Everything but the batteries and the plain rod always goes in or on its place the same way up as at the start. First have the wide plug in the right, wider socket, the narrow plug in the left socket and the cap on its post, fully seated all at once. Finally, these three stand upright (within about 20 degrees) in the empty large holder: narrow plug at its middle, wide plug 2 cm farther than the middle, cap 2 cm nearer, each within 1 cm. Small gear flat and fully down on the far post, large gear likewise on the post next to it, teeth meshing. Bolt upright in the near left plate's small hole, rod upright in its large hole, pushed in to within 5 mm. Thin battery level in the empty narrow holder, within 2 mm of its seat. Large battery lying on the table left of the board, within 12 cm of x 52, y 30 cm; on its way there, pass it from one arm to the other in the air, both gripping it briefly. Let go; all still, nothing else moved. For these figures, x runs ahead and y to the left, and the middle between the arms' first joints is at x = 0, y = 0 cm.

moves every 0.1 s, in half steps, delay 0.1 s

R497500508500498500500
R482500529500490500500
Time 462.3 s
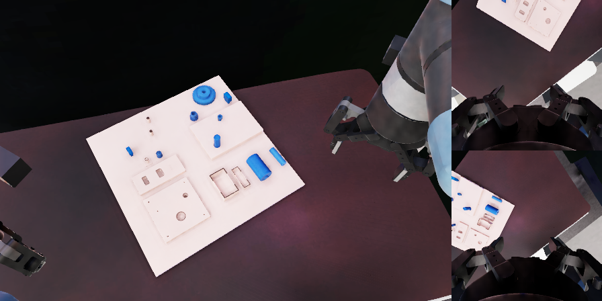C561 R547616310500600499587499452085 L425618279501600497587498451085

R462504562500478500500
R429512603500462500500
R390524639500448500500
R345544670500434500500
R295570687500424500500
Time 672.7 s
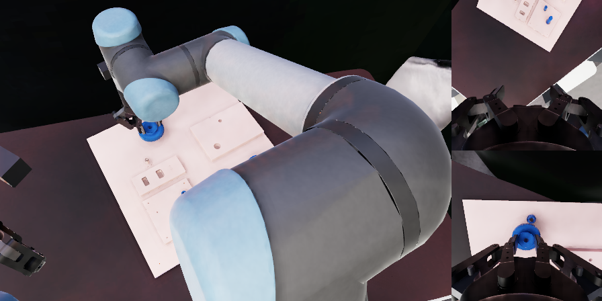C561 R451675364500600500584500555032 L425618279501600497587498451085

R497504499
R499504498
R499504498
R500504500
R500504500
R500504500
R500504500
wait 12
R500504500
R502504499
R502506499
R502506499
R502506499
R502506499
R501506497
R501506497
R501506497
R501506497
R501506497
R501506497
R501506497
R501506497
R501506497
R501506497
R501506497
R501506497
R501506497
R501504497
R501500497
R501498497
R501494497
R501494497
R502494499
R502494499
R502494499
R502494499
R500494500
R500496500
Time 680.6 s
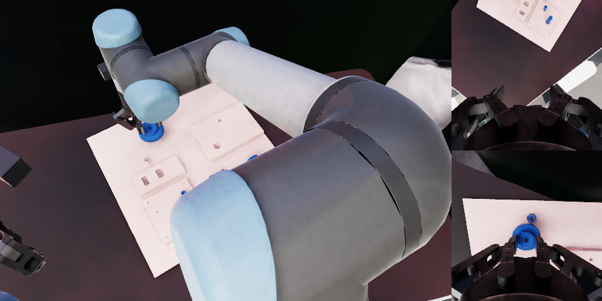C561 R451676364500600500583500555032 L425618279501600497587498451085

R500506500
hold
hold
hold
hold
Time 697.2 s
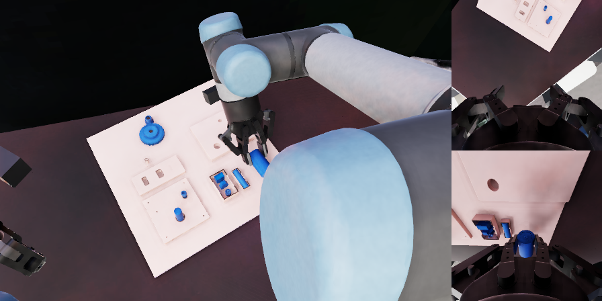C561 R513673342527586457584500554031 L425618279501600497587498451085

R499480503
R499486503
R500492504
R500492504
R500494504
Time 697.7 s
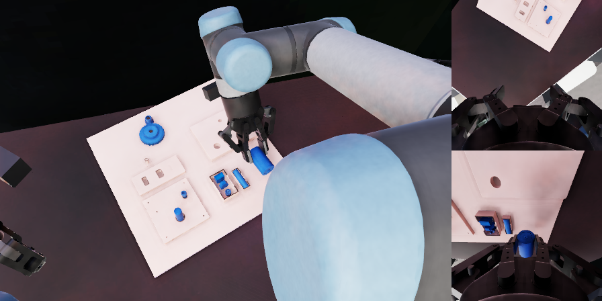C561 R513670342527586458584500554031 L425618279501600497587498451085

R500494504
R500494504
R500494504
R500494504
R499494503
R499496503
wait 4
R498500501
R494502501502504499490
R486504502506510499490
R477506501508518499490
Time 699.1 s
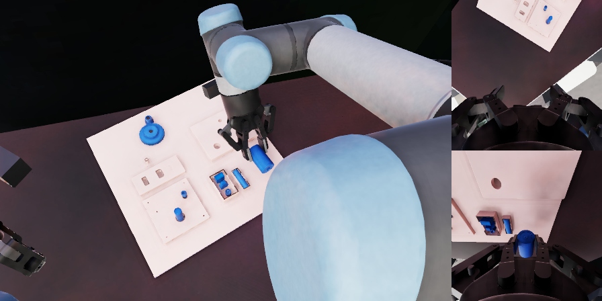C561 R513669343527587458584500554031 L425618279501600497587498451085

R467506504513526499490
R456508504516534497490
R445508504519542498490
R436510504521548498490
R428510505522554499490
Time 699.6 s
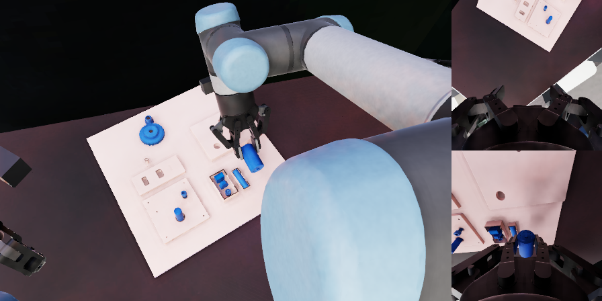C561 R508670344522589461591496541031 L425618279501600497587498451085

R419508504523560499490
R411508506522566501490
R405504506523570503490
R400502506521576504490
R395500504520578506490
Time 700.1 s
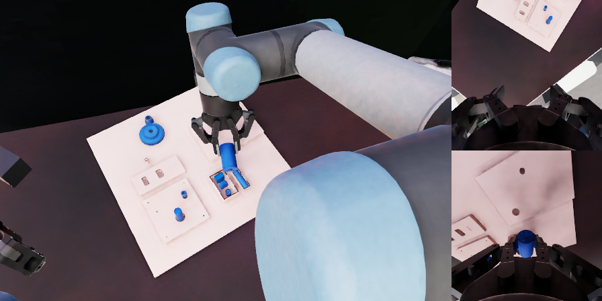C561 R494671346509594468600493506031 L425618279501600497587498451085

R392496503517582508490
R387492501513582510490
R386488499511584510490
R384484498507584512490
R385482495504584514490
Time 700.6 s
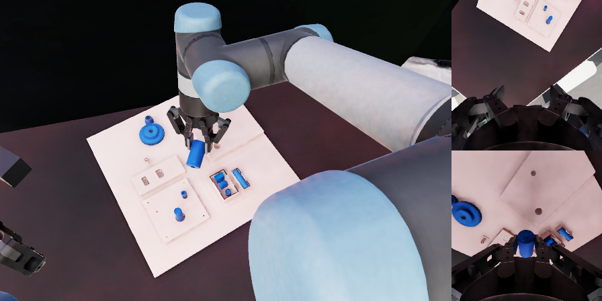C561 R478669347492597476593498463031 L425618279501600497587498451085

R387478495501582517490
R388476492497580519490
R390472489494578520490
R394470487491574519490
R400468485489570520490
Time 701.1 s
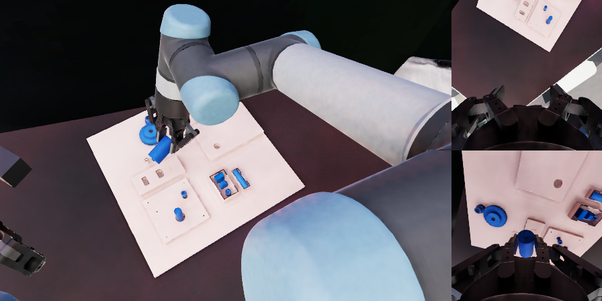C561 R462666347476596482572505431031 L425618279501600497587498451085

R405466482486566519490
R411466482485560520490
R420468480484554518490
R426470480483548516490
R435472480483544516490
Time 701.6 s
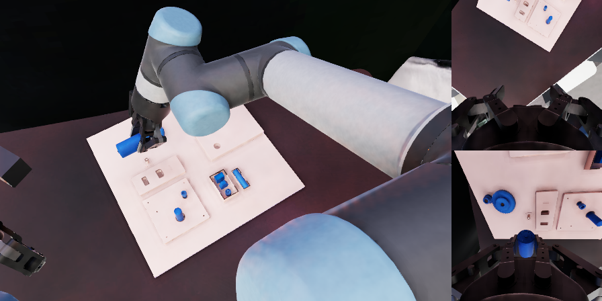C561 R448661345462591487545506411031 L425618279501600497587498451085

R444474481484538513490
R453478481486532513490
R462484484489524509490
R475488487492516506490
R483494490495510504490
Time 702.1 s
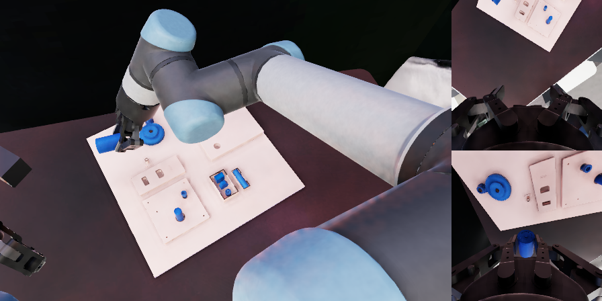C561 R440656343453587488526501404031 L425618279501600497587498451085

R491498493496506502490
R495502493
R498502494
R499504494
R500504496
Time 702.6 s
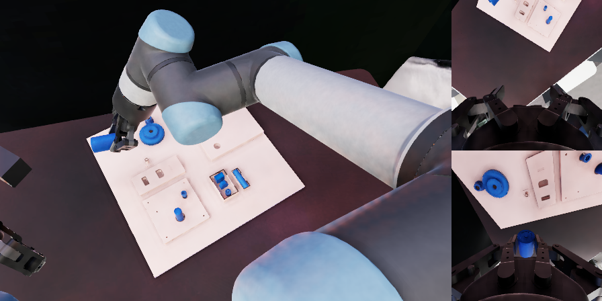C561 R439656342452587489523500403031 L425618279501600497587498451085

R500504496
R500504496
R500504496
R500504496
R500504496
R498502496
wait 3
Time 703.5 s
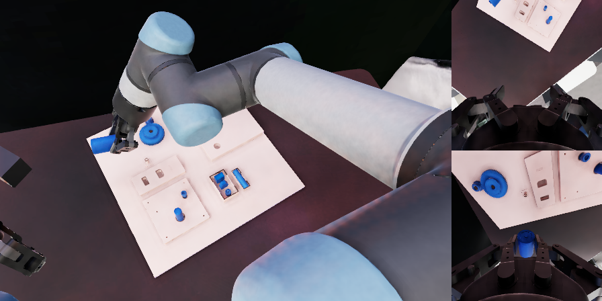C561 R439656342452587488523500403031 L425618279501600497587498452085

hold
L501500502
L502502506499494498500
L504504514499486498500
L508506523500476496500
L510508533499466494500
L514510542500454491500
L516512552500444489500
L516514563499436487500
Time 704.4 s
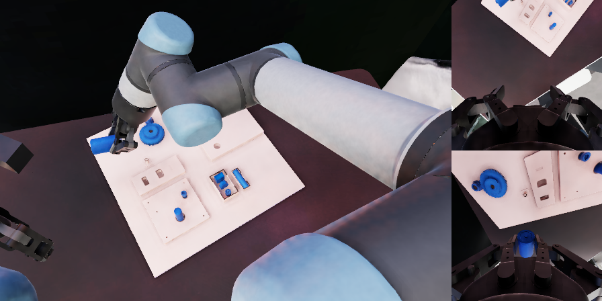C561 R439656342452587488523500403031 L427619282503600497593496464085

L518518571495428485500
L516522578495422483500
L517526584492414482500
L515530590492410482500
L513532595489404481500
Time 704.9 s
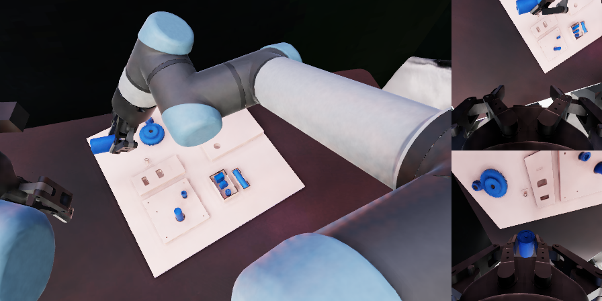C561 R438656342452587488523500403031 L429622292512599497599488501085

L512536599487402480500
L509540601484398479500
L505542602483398477500
L501546604481396476500
L499548603478398475500
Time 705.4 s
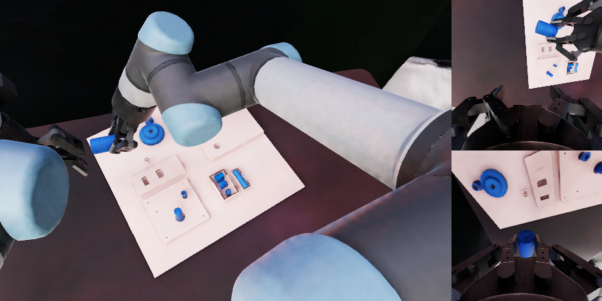C561 R438656342452587488523500403031 L431628308524597500581479555085

L496550602478398475500
L493552599476400475500
L489552596475404474500
L487554591474408474500
L485552585474412474500
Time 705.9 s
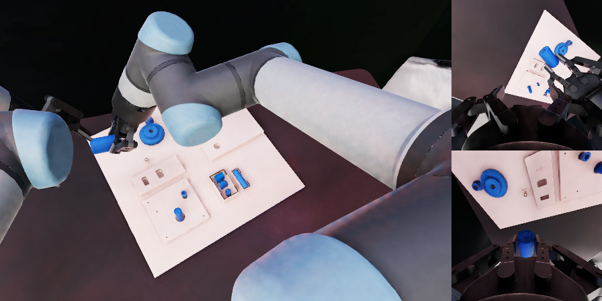C561 R438656342452587488523500403031 L431635321535594504544480587085

L482552580474418476500
L482550573475424478500
L480546565475430478500
L482542558478438479500
L483538551481446482500
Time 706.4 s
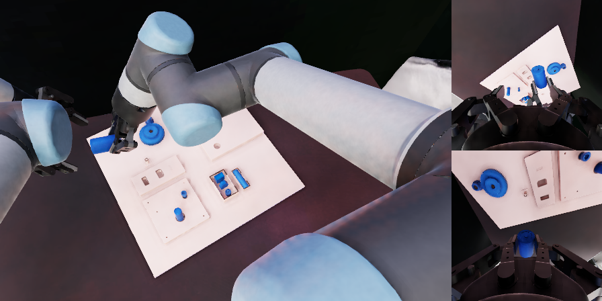C561 R438656342452587488523500403031 L428643332544590508502490599085

L485532541483456486500
L488526533486464488500
L491518524490474491500
L494512516493484494500
L496506511497490497500
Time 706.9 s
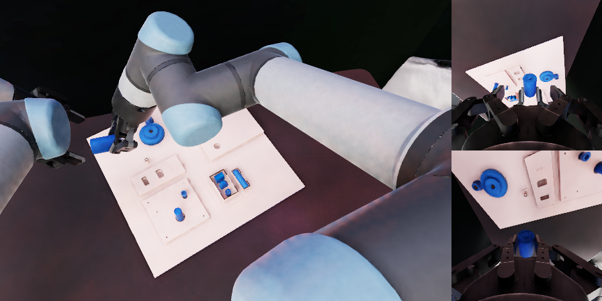C561 R438656342452587488523500403031 L426648338548587511480499598085

L497504508
L498502505
L498502505
L497500503
L497500503
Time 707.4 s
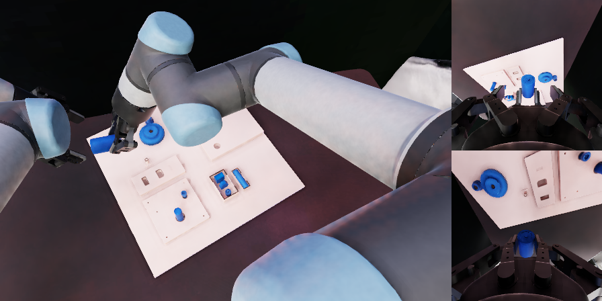C561 R438656342452587488523500403031 L426648339548587511477500597085

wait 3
L502506504500500500473
L506512504500500500473
L511516504500500500473
L512520503
L512518502500500500481
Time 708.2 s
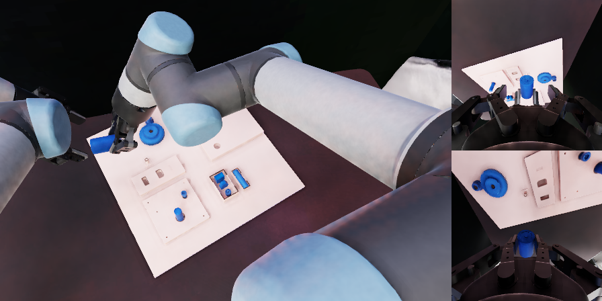C561 R438656342452587488523500403031 L426649340548587512477500597070

L513520499499500498489
L513520499499500498494
L513520499499500498494
L512518497500502500494
L512516497
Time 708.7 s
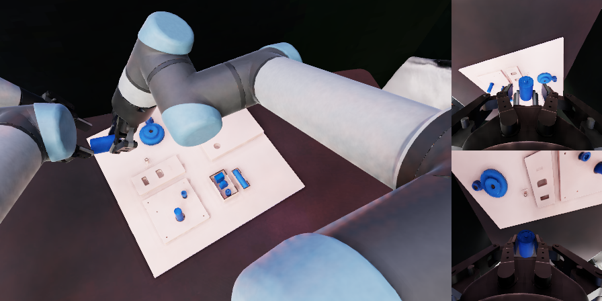C561 R438656342452587488523500403031 L427651340549587512476500597053

L512516497
L512516497
L510516498
L510516498
L510516498
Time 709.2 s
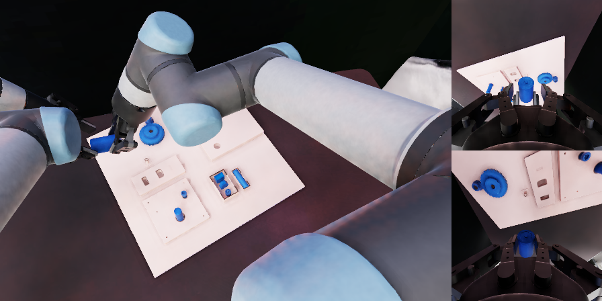C561 R438656342452587488523500403031 L428653340549587512477499597052

L508514499
L507514497
L507512497
L507512497
L507512497
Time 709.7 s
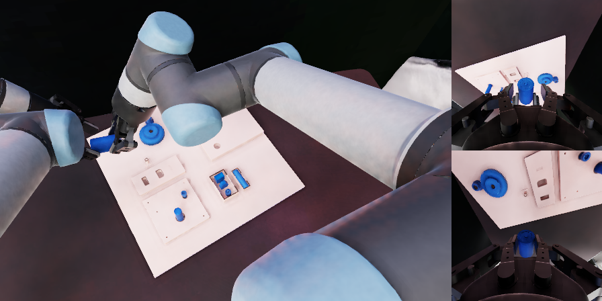C561 R438656342452587488523500403031 L429654341549587512477499597052

L507512497
L507512497
L507512497
L507512497
L507512497
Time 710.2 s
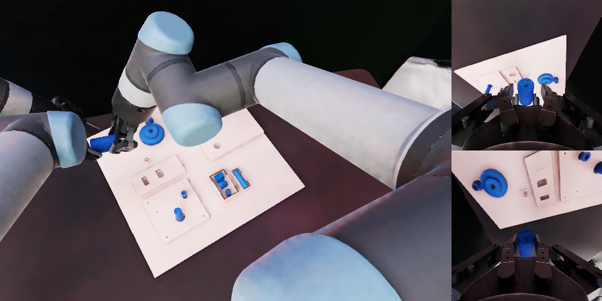C561 R438656342452587488523500403031 L430655341549587512477499597052

L507510495
L507508495
L505506496
L502504495
L502504495
L502502495
L502502495498500501460
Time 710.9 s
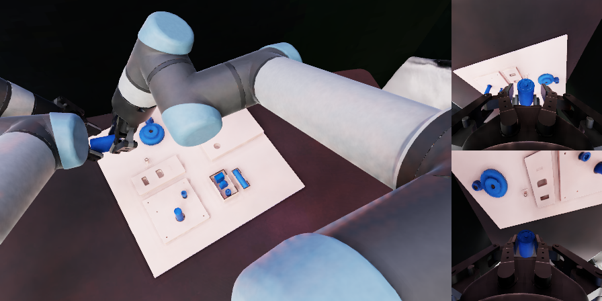C561 R438656342452587488523500403031 L430656341549587512477499597052

L502502495498500501460
L502502495498500501460
L503502497
L503502497500500500460
L503498492500500500469
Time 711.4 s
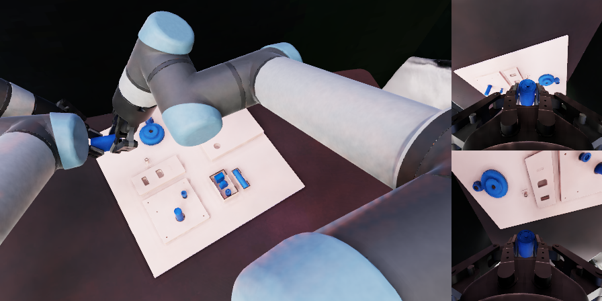C561 R439656342452587488523500403031 L430656341549587512477500597031

L503498492500500500469
L503498492500500500469
L504498494
L504498494
L504498494
L504498494
L505498496
L505496496
L505496496
L505496496
L505498496
L505498496
L505498496
L505496496
L505496496
L505498496
L505498496
L505498496
L505498496
R500498500500500500521 L505496496
R500498500500500500521 L505496496
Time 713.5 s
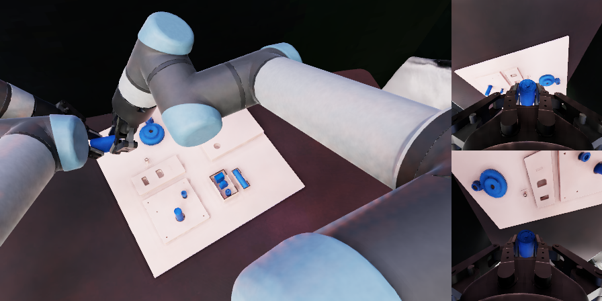C561 R439656342452587488523500403031 L430656340548587512476500597031

R500500500500500500521 L505498496
R500498500500500500521 L505498496
R501498502500500500521 L505496496
R501498502500500500506 L503496497
L503496497
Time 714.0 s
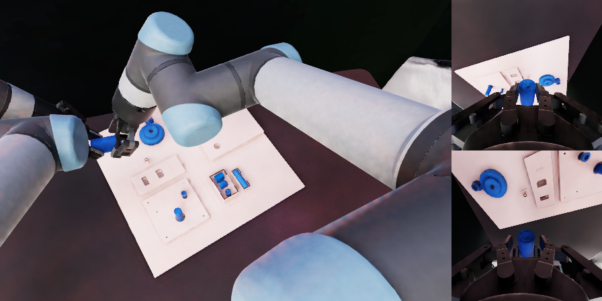C561 R439656342452587488523499403052 L430656340548587512476500597031

L503496497
L503496497
L503496497
L503498497
L504498498
hold
R505490502
R510480502
R517470504
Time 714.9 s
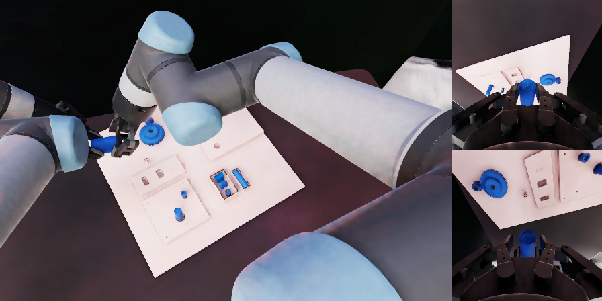C561 R439656342452587488523499403052 L431656339549587512477500597031

R519460505
R521456504
R521458504
R516466502
R510476502
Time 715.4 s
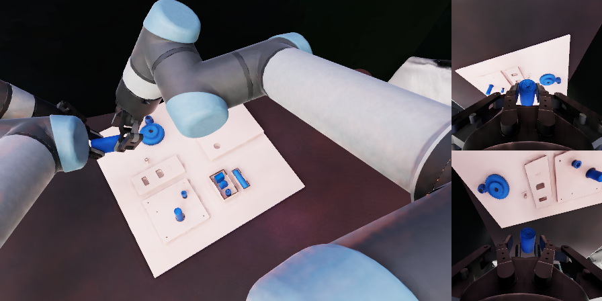C561 R442651343452587488523499403052 L431656339549587511477500597031

R504484500
R503490501
R500494500
R500494500
R500496500
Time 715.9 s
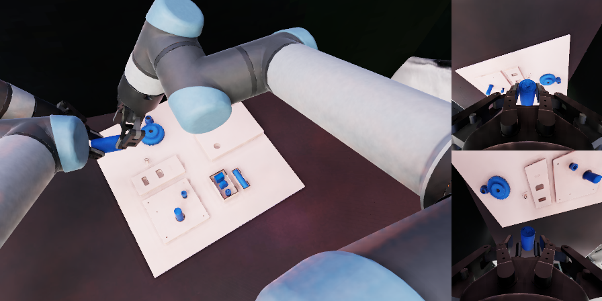C561 R443649343452587488523499403052 L431656340549587512477500597031

R499496498
R499496498
R499496498
R499496498
R499496498
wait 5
L477514492
L425550472
L360594439
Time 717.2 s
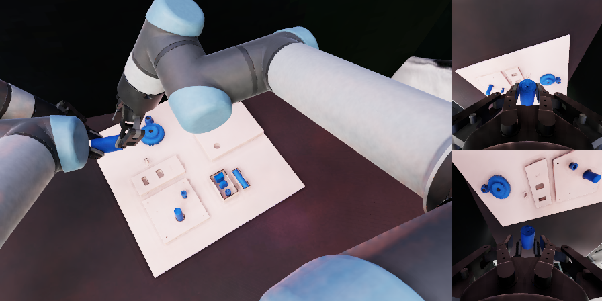C561 R443648343452587488523500403052 L429656339548587512477500597031

L310632403
L336614414
L336616399
L370596410
L407570431
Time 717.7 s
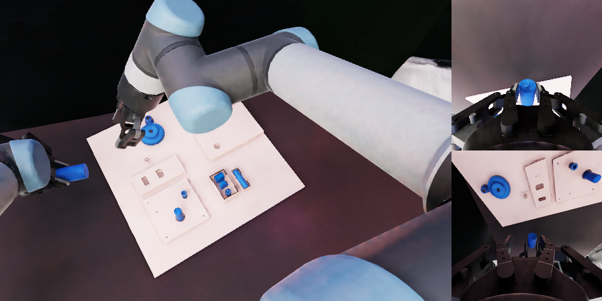C561 R443648343452587488523500403052 L407671328548587512477500597031

L441546454
L468526472
L485514485
L492508492
L498502496
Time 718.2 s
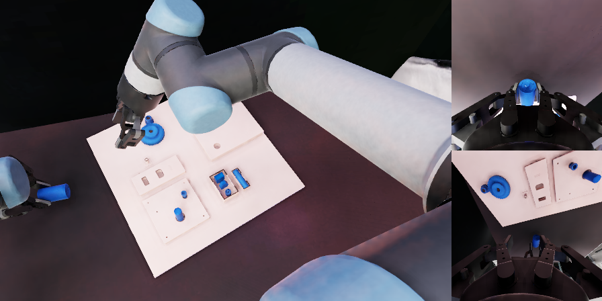C561 R443648343452587488523500403052 L398678321549587512477500597031

hold
hold
L503498503
L503498503
L503498503
L503498503
L503498503
L503498503
L503498503
L503498503
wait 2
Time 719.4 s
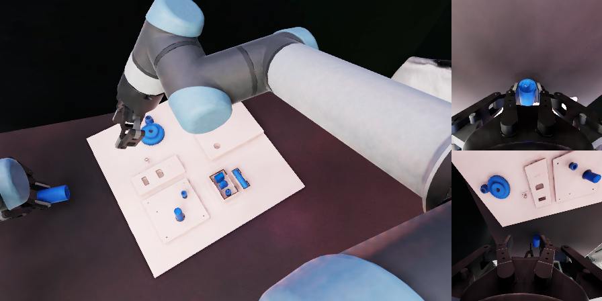C561 R443649343452587488523499403052 L398679321549587511477500597031

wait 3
L497502499
L497506499
L495508498
L497510497
L497512497
L497514497
L498516496
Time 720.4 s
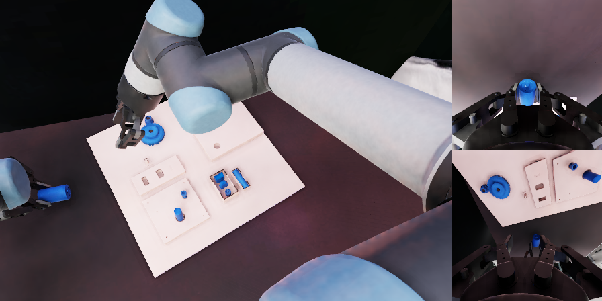C561 R443649343452587488523499403052 L398679321548587512477500597031

L498516494
L498516494
L498516494
L498516494
L498516494
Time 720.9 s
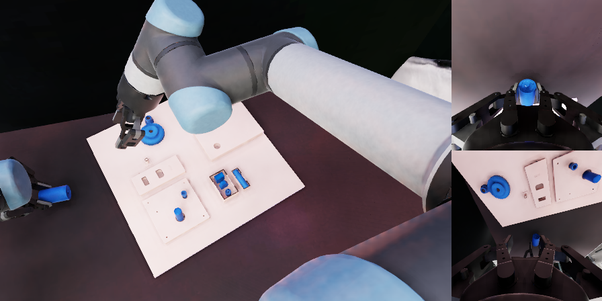C561 R443649343452587488523499403052 L398680322548587512477500597031

L499514494
L499514494
L499514494
L499514494
L499514494
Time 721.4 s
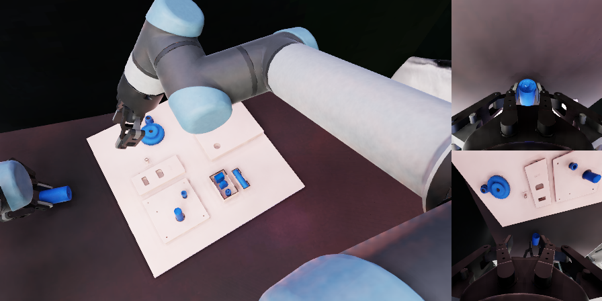C561 R443649343452587488523499403052 L398681322548587512477500597031

L499514494
L498514494
L498512494
L498510494
L499508494
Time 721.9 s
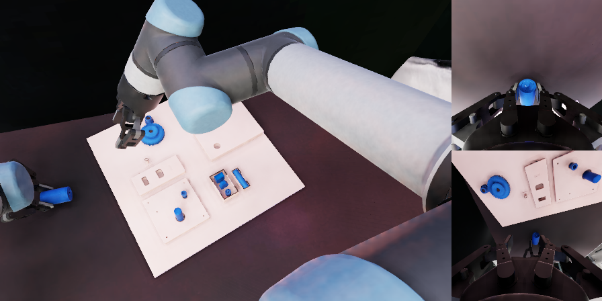C561 R443649343452587488523499403052 L398682321548587512477500597031

L499508494
L499506494
L498506496
L498504496
L498504496
L498504496
L498504496
L498504496
L499504498
L501504497
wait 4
L500500500500500500527
L500500500500500500527
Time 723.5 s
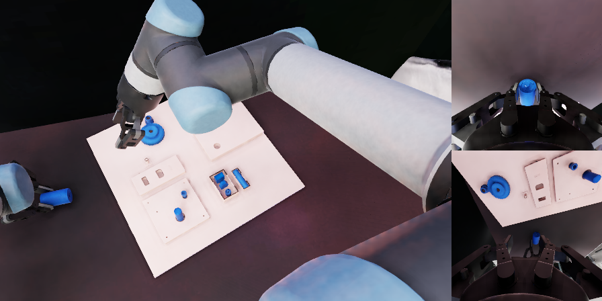C561 R443649343452587488523499403052 L397683321548587512477500597031

L500500500500500500527
L500500500500500500527
L500500500500500500527
L500500500500500500512
hold
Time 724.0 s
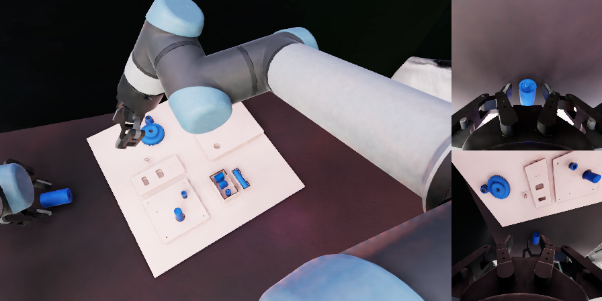C561 R443649343452587488523499403052 L397683321549587512477500597058

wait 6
L500488500
L500476500
L500464500
L501454502
L499456503
L499454503
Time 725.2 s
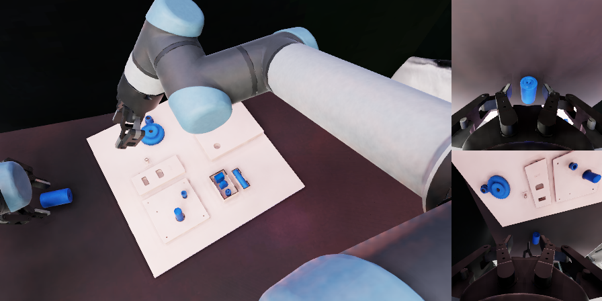C561 R443649343452587488523499403052 L398681320549587511477501597058

L500452504
L500448504
L498444505
L498452505
L498462505
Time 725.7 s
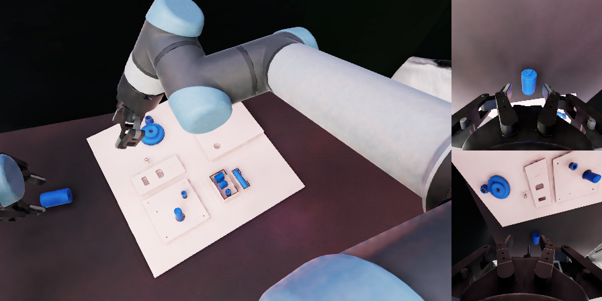C561 R443649343452587488523499403052 L398675320549587511477501597058

L500474504
L500480504
L500486504
L500488504
L498488505
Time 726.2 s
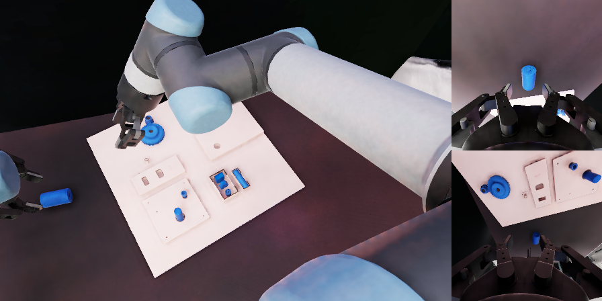C561 R443649343452587488523499403052 L398672320549587511477501597058

L498490505
L498490505
L500490504
L500490504
L500490504
L500490504
L500490504
L499490503
L499492503
L499496503
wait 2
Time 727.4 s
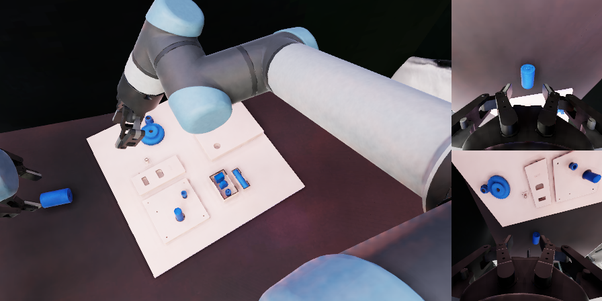C561 R443649343452587488523499403052 L398671321549587512477500597058

hold
hold
hold
hold
hold
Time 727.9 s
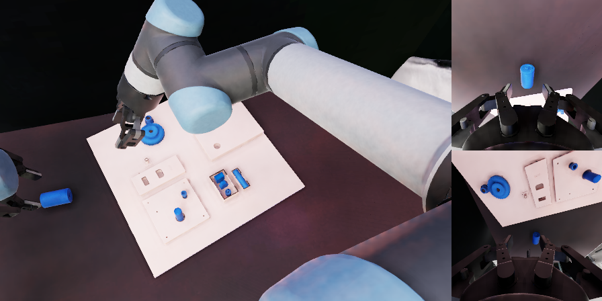C561 R443649343452587488523499403052 L397670321548587512477500597058

hold
hold
hold
hold
hold
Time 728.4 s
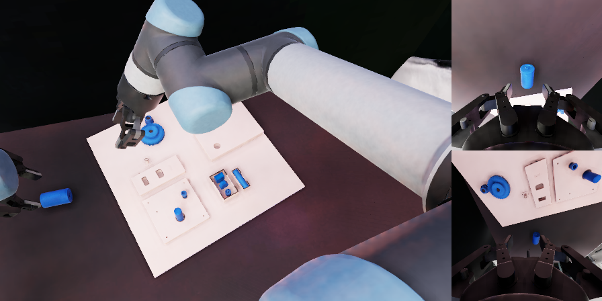C561 R443649343452587488523499403052 L397670321548587512477500597058

hold
hold
hold
hold
hold
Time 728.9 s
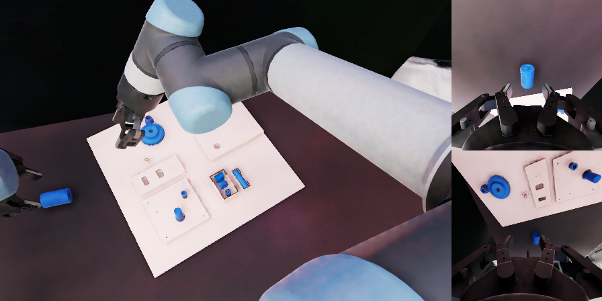C561 R443649343452587488523499403052 L397670321548587512477500597058

done
